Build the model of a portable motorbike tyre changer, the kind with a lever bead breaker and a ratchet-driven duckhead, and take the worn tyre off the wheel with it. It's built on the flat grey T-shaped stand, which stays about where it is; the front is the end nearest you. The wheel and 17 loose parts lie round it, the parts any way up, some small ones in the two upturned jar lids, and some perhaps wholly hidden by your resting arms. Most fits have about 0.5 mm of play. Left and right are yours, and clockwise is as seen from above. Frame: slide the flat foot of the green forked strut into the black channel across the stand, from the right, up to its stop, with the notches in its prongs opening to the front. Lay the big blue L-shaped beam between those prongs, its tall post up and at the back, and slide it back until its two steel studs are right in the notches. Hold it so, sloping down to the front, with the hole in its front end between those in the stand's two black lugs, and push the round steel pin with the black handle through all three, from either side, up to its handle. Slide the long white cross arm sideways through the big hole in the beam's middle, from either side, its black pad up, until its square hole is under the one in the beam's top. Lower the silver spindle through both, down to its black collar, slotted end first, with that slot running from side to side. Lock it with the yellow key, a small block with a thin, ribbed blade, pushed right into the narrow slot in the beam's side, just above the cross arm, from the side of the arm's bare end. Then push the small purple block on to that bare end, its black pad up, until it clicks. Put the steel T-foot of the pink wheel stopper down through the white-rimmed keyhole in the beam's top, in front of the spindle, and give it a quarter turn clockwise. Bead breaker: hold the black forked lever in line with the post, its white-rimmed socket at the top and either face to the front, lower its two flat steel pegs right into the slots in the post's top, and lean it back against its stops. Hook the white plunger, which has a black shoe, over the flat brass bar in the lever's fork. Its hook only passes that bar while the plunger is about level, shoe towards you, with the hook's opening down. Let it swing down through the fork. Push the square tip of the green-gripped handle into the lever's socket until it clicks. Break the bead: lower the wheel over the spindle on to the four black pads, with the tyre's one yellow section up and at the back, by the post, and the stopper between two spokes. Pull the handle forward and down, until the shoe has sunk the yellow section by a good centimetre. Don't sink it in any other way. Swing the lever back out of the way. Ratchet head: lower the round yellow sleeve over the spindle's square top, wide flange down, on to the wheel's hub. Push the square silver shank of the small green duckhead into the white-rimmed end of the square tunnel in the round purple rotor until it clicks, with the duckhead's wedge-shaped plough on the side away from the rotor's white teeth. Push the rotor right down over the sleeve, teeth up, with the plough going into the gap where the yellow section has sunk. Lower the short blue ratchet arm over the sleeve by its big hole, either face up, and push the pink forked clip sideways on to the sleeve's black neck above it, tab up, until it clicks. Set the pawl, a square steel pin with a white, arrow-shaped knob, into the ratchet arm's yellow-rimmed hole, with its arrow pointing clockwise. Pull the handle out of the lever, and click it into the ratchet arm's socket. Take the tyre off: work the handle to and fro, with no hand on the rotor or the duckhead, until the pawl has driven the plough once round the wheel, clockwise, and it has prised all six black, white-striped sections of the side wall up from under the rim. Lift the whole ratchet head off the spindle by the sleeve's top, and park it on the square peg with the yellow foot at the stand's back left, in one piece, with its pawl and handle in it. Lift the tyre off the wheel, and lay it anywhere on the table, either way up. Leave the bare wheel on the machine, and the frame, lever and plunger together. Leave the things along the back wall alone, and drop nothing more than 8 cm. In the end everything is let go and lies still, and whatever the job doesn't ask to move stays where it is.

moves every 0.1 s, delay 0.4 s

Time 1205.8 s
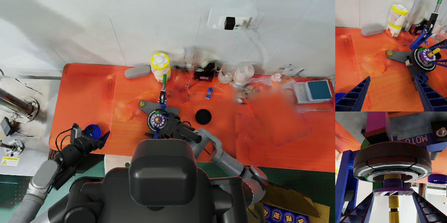C572 R488780330443565550449520416065e584741253 L425759314553539575585468457079e379699204

hold
R500500500501500501514
R500500500500500501513
R500501500500500500511
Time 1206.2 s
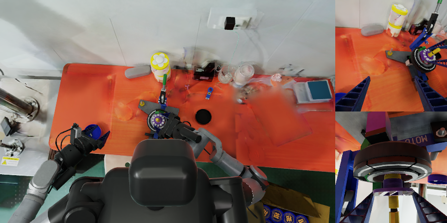C572 R488780330443565550449520416065e584741253 L425759314553539575585468457079e379699204

hold
hold
hold
hold
